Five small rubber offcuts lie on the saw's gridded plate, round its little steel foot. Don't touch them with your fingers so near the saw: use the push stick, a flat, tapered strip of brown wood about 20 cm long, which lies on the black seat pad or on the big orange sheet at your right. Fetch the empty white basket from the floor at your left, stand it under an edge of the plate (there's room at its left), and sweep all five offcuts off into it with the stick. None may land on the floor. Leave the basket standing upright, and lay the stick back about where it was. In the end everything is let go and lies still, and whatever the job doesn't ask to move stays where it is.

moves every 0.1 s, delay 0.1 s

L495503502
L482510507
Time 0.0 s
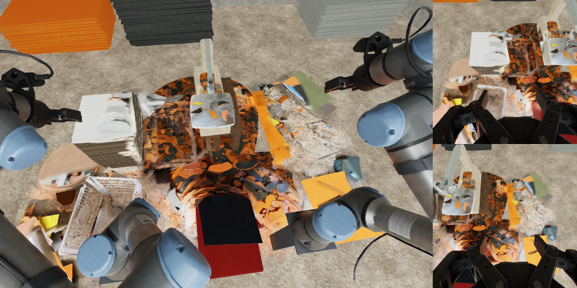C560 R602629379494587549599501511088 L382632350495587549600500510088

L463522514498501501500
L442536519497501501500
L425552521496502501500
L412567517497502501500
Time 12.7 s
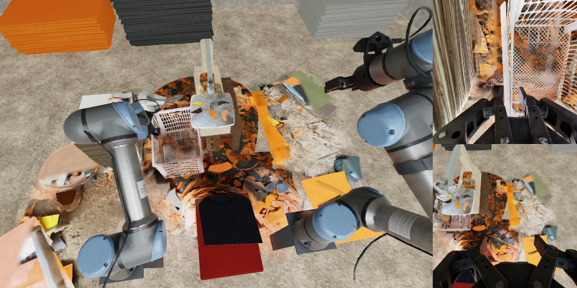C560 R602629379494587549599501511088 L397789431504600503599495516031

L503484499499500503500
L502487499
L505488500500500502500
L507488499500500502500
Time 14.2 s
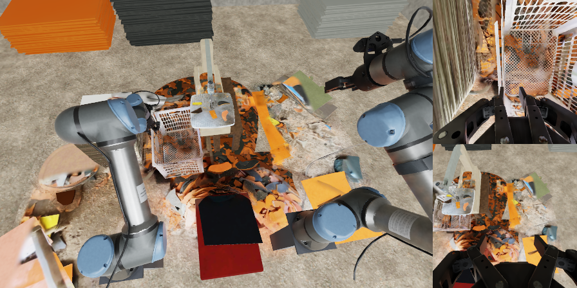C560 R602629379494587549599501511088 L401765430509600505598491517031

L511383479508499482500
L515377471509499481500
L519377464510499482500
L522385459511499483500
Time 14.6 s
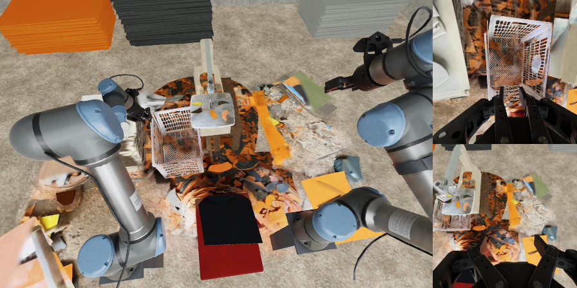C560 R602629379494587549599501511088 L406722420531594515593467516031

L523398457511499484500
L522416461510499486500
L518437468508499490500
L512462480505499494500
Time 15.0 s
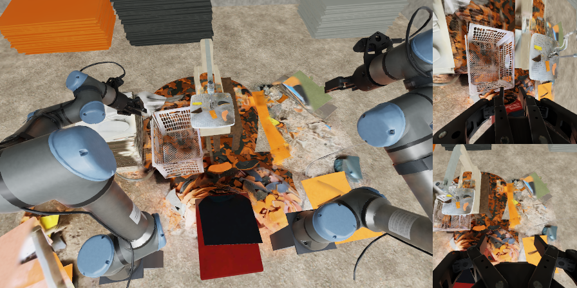C560 R602629379494587549599501511088 L415688405547584528585448511031

L505484491502499497500
L501496498
hold
hold
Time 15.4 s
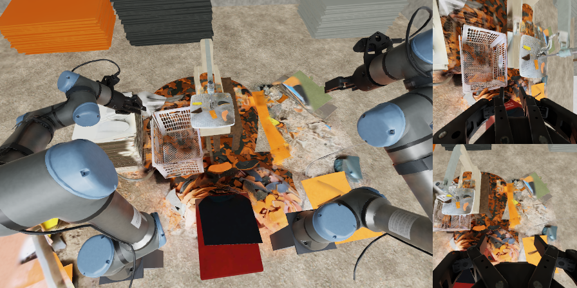C560 R602629379494587549599501511088 L416686404548583529584447511031

hold
R500501502
R500503508500501500500
R500508517499503500500
R500514527499505500500
R501519537499506500500
R504524545499507500500
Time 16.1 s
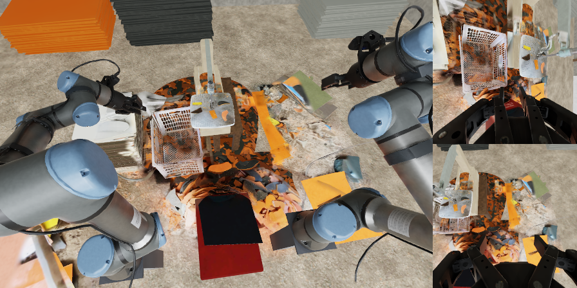C560 R602633387497587549600501506088 L416686404548583529584447511031

R507533552498508500500
R511541557498510501500
R516550561498511501500
R523560563497512501500
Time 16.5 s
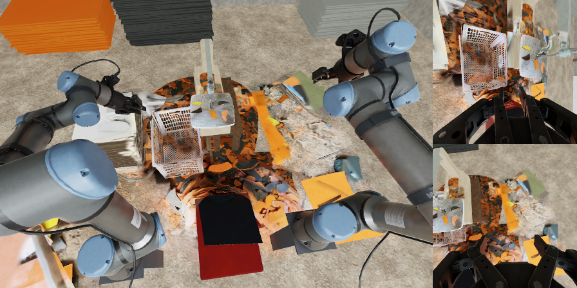C560 R605646407501588547600501494088 L416686404548583529584447511031

R530570563497512501500
R537580561497513501500
R545589556498514501500
R552600549497515501500
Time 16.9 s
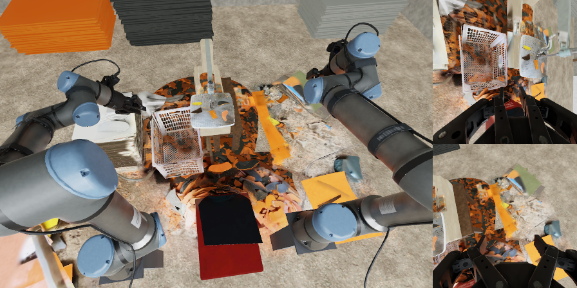C560 R618673430508590544598502478088 L416686404548583529584447511031

R559608539497515501500
R564616528496515501500
R568622515497516501500
R571628501497516501500
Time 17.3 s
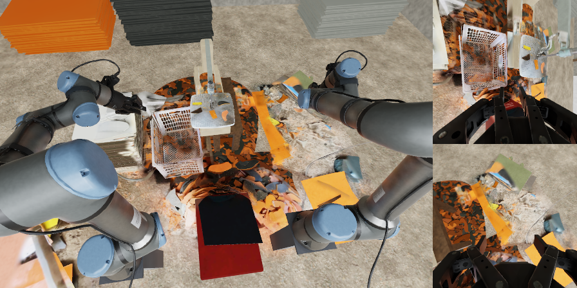C560 R640714441514591538592502460088 L416686404548583529584447511031

R571630486497517502500
R570632471497516502500
R565630456497516502500
R560626443498516501500
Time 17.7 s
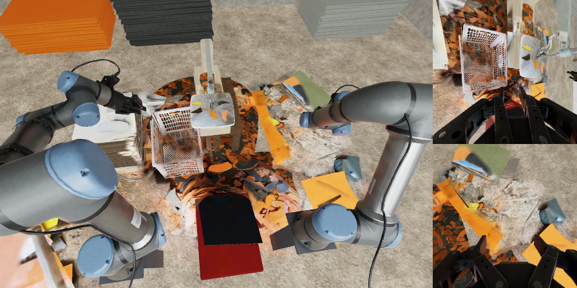C560 R665761434520593532582502442088 L416686404548583529584447511031

R553621430497516502500
R546614421497516502500
R537606414497515502500
R528597410498514502500
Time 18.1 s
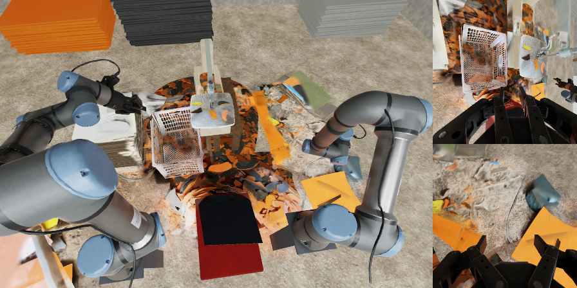C560 R683802407523594524568502427088 L416686404548583529584447511031

R519588407498513502500
R511578407498512502500
R503568410498512501500
R498558414499511501500
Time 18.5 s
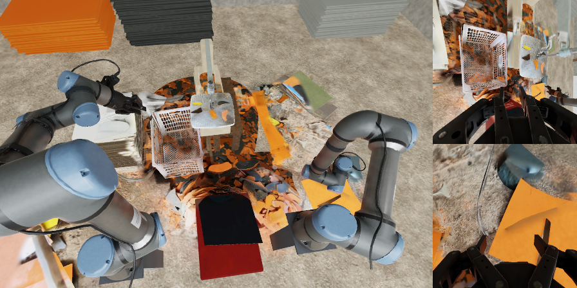C560 R688832374525595519556502417088 L416686404548583529584447511031

R494549421499510501500
R491540430499508501500
R489532441499507501500
R490524452499506501500
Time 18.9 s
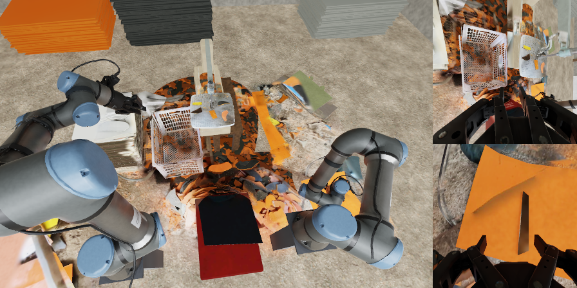C560 R686847349526596515547501412088 L416686404548583529584447511031

R492516464499504501500
R495509479
R497504490
R499502497
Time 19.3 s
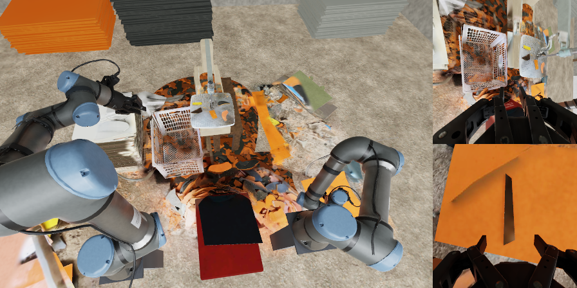C560 R684851339525596513544501410088 L416686404548583529584447511031

hold
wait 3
R500515500
R499542500
R498553499499499501500
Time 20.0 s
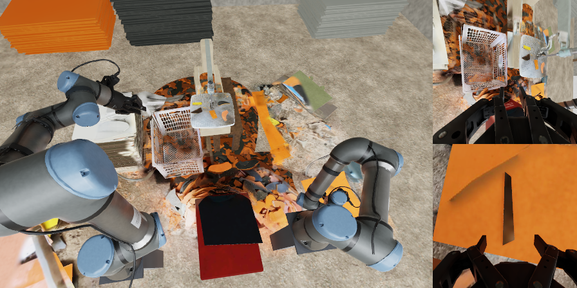C560 R684857339526596513544501410088 L416686404548583529584447511031

R497536499
R498511500
hold
hold
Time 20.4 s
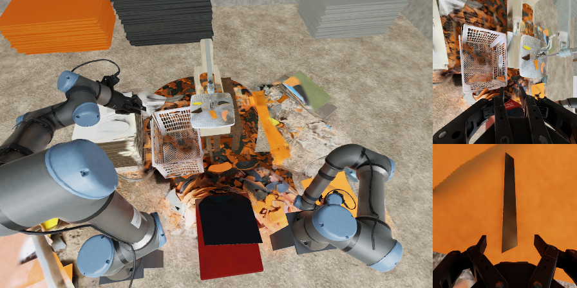C560 R683866339525596513544501410088 L416686404548583529584447511031

hold
R500500500500500500460
R500500500500500500460
R500500500500500500460
R500500500500500500460
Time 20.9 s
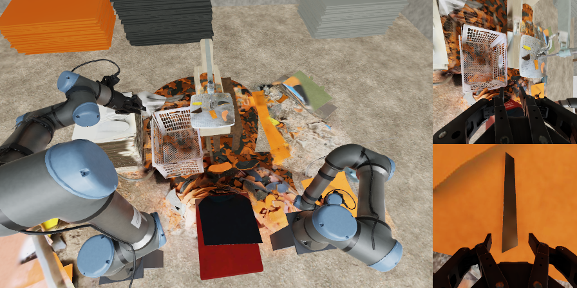C560 R683866339525596513544500410051 L416686404548583529584447511031

R500500500500500500460
R500500500500500500460
R500500500500500500470
R500500500500500500470
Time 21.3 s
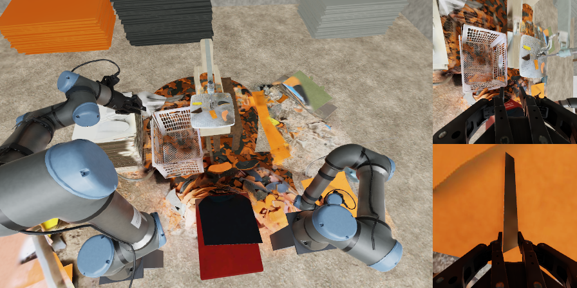C560 R683866339525596513544500410030 L416686404548583529584447511031

R500500500500500500470
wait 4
R500494500
R500488500
R501483500
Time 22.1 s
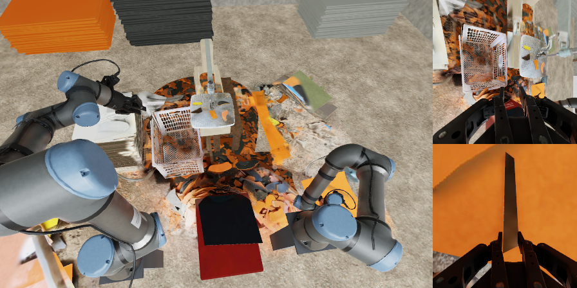C560 R683864339524596512544500410030 L416686404548583529584447511031

R501486501
R501492501
R501497502
R501499502
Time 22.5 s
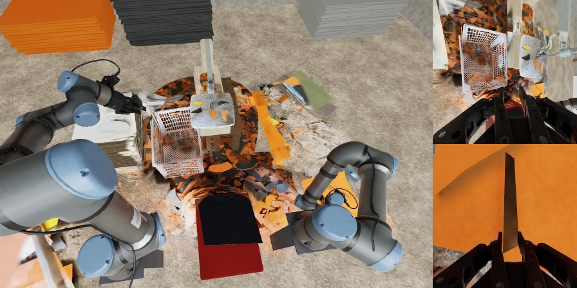C560 R683861338524596512545500410030 L416686404548583529584447511031

R501499502
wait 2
R501498507
R500492522500498500490
R497483546500494500490
R491472571500490501490
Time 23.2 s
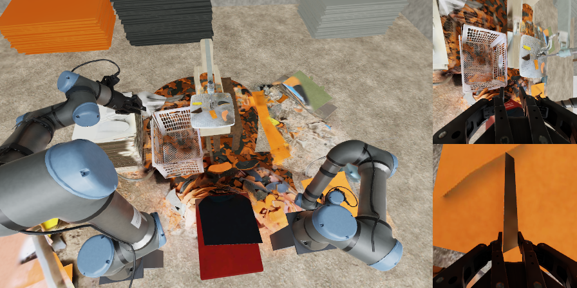C560 R683858346524596513547500412030 L416686404548583529584447511031

R481461591500487501490
R468450607499485501490
R450438618499482501490
R429426622498480501490
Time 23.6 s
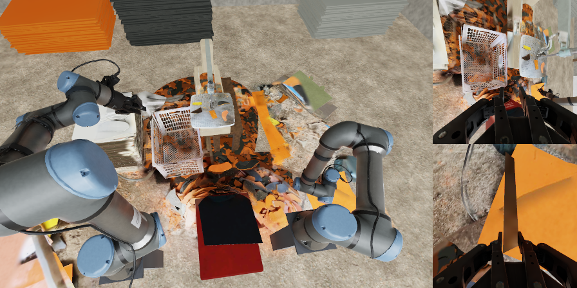C560 R672842382520597516562500422030 L416686404548583529584447511031

R448449578499487501490
R433442574499487500490
R413431572499484500490
R420436565499485500490
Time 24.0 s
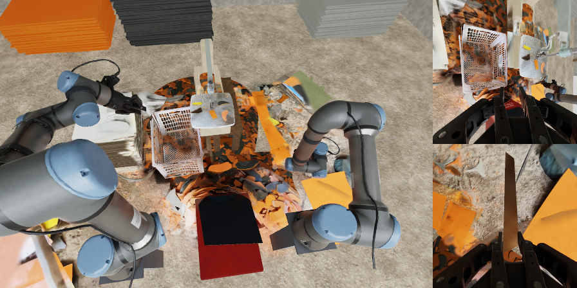C560 R641815417515597519578500438030 L416686404548583529584447511031

R412432552499485501490
R394423541498484501490
R403428538499485500490
R403429520499485500490
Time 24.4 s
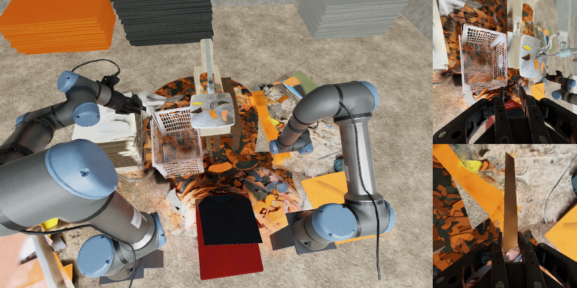C560 R609791431511597520588500452030 L416686404548583529584447511031

R395423506499484499490
R404430505499485500490
R412434492499486500490
R411431479498485500490
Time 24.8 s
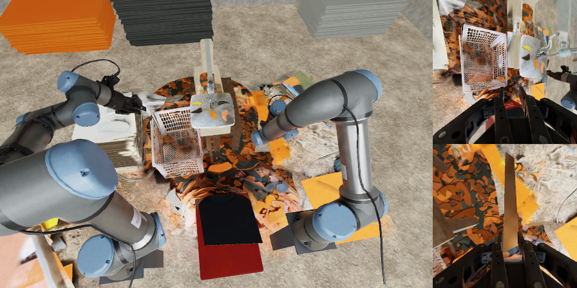C560 R581770431509598520594498467030 L416686404548583529584447511031

R418436481499487500490
R433444473499489500490
R438447466499489499490
R422431454499485499490
